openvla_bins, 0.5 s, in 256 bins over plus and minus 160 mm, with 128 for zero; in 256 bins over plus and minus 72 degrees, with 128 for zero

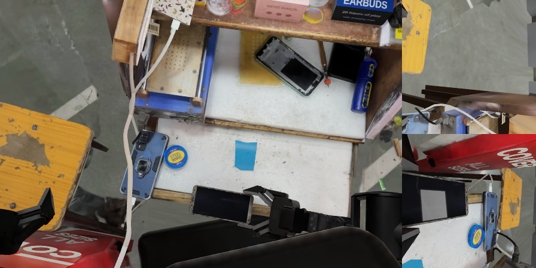R 102 175 819, -83 -6 55, 18 -97 17, 70. L -318 86 616, 6 -66 74, 99 10 1, 107. Camera 864, 0 -23 -97

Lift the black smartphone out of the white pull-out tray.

124 118 117 131 127 136 120 128 128 128 128 128 128 255
